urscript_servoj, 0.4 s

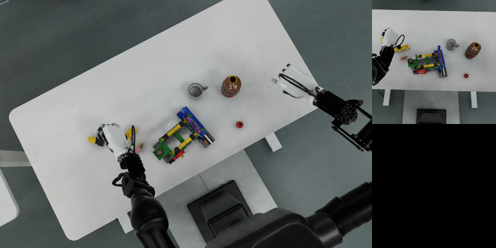R joints 71 -85 11 105 -99 13 5, 408 -352 253, 4 38 -93, 93 32 17, 35, tips -67 130 180, -66 179 195, -65 125 143, -84 131 131, -103 137 120. L joints -95 0 82 -62 54 26 29, 571 271 77, 27 33 -90, 88 -46 9, 52, tips 38 104 195, 40 187 209, 45 124 155, 66 127 146, 87 134 139. Camera 343 54 1395, 9 -5 -99, -48 -88 0
servoj([1.2452, -1.4828, 0.1986, 1.8297, -1.7282, 0.2240, 0.0843]) # right
rq_move(154) # right
set_thumb([-0.067, 0.130, 0.180]) # right
set_index([-0.066, 0.179, 0.195]) # right
set_middle([-0.065, 0.125, 0.143]) # right
set_ring([-0.084, 0.131, 0.131]) # right
set_little([-0.103, 0.137, 0.120]) # right
servoj([-1.6532, 0.0053, 1.4259, -1.0857, 0.9454, 0.4521, 0.4999]) # left
rq_move(113) # left
set_thumb([0.038, 0.104, 0.195]) # left
set_index([0.040, 0.187, 0.209]) # left
set_middle([0.045, 0.124, 0.155]) # left
set_ring([0.066, 0.127, 0.146]) # left
set_little([0.087, 0.134, 0.139]) # left

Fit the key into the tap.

rq_move(139) # right
set_thumb([-0.067, 0.131, 0.180]) # right
servoj([-1.5160, -0.0246, 1.4933, -0.9752, 1.1792, 0.4296, 0.5953]) # left
rq_move(94) # left
